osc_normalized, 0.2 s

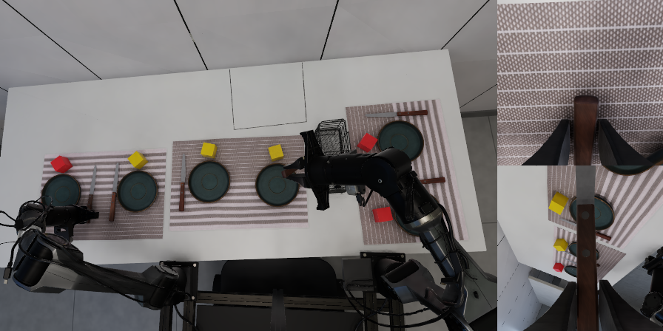R 260 -47 316, 16 65 -75, -93 -16 -33, 15. L 207 625 16, 7 -2 -100, 6 100 -1, 21. Camera 146 -9 979, 20 8 -98, -5 -99 -9

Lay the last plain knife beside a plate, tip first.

[-0.003, 0.128, -0.106, -0.083, -0.059, 0.200, 0.81, -0.006, -0.014, 0.140, 0.000, -0.011, -0.011, 0.58]
